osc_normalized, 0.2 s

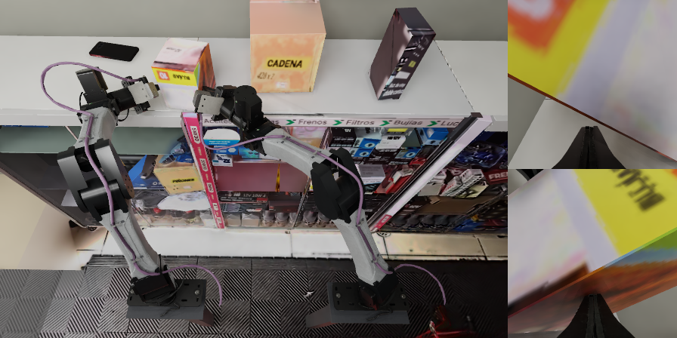R 520 188 74, 70 71 1, 35 -35 87, 0. L 543 339 60, 68 -70 -20, -59 -37 -72, 0. Camera -116 37 643, 54 1 -84, 2 -100 0

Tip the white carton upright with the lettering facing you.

[0.000, 0.000, 0.000, -0.007, 0.003, 0.002, 0.99, 0.000, -0.001, -0.004, 0.000, 0.000, 0.000, 1.00]
